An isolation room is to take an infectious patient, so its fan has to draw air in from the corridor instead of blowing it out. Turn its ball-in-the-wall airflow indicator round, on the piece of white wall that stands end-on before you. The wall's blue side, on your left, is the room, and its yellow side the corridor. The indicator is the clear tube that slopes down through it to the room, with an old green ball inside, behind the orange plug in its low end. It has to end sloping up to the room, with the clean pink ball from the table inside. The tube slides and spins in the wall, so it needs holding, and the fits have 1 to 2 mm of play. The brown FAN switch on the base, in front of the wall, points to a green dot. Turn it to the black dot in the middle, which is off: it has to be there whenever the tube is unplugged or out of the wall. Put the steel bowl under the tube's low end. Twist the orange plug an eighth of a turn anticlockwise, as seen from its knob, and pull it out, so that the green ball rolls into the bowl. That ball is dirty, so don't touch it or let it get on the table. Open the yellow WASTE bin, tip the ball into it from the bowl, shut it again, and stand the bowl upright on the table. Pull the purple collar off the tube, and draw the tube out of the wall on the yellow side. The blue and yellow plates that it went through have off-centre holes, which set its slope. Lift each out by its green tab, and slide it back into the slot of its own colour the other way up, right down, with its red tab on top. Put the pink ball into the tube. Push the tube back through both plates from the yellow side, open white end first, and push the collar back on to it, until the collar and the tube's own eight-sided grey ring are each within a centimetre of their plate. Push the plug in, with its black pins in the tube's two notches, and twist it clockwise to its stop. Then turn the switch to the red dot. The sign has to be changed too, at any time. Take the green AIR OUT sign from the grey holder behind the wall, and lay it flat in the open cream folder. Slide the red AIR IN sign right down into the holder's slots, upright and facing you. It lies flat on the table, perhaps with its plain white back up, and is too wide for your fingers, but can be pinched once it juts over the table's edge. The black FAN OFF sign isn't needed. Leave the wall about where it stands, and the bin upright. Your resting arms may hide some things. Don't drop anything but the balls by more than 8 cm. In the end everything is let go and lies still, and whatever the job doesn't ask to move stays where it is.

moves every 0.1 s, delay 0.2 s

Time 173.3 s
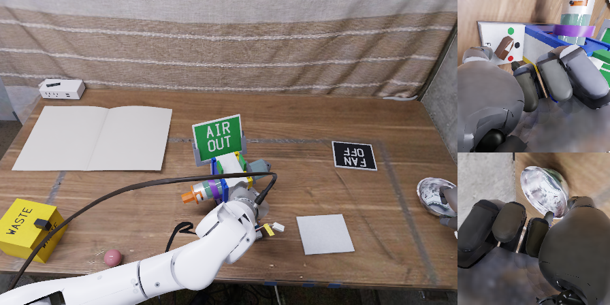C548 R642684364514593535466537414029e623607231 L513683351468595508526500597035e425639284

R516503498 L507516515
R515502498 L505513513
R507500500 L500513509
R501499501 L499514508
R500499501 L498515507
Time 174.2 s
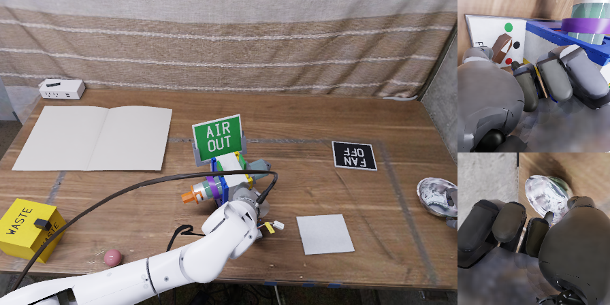C548 R647685363514593535466537414029e623607231 L515692357468594509526500597035e427640284

L495509501
L495509501
L496509500
L497507500
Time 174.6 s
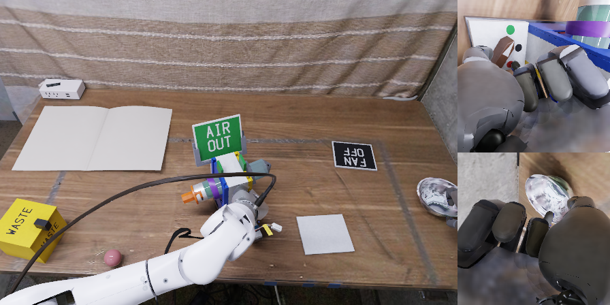C548 R647685363514593535466537414029e623607231 L514695357468595509526500596035e427640283

L498504500500500500466
L498502500500500500466
L498501500500500500491
L498501500500499500491
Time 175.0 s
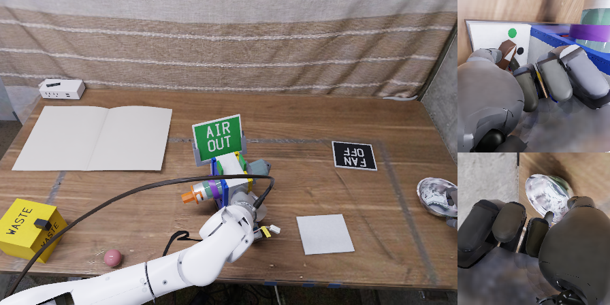C548 R647685364514593535466537414029e623607231 L513696357468594509526500596012e427640283

L498501500500499500490
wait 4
R501510504 L499501500501507503490
R501518506 L499502500502513505490
R501515505 L499501500501510504490
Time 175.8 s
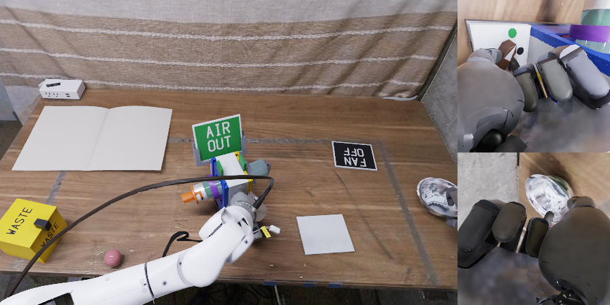C548 R647686364514593535466537414029e623608232 L513696357468594510529499596013e426640283

R501511507 L499502500501510504490
R502511508 L499502500502511504490
R502512507 L499502500502511504490
R501506505 L499502500501507503490
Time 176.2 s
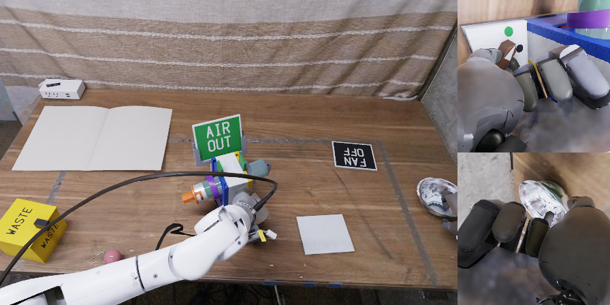C548 R648693366514593534466537413029e622610235 L513696357465592517543499590013e422638285

R500505504 L499502500501506503490
R500506504 L499502500501507502490
R500508503 L499502499501507502490
R501507503 L499502500502507502490
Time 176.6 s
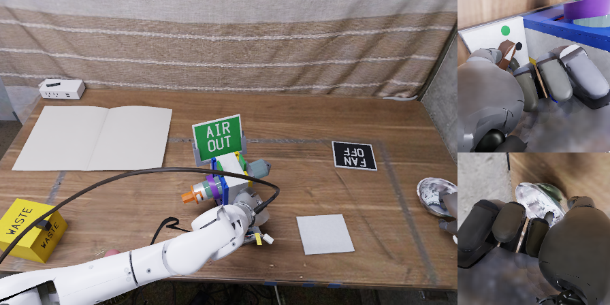C548 R648696367514593535466537413029e621613238 L513696357465591522552499585013e419635287

R501507504 L499502499501507503490
R500505503 L499502499501505502490
R499502502501500500472 L499502500501510503490
R499500501501500500472 L499502499502515503490
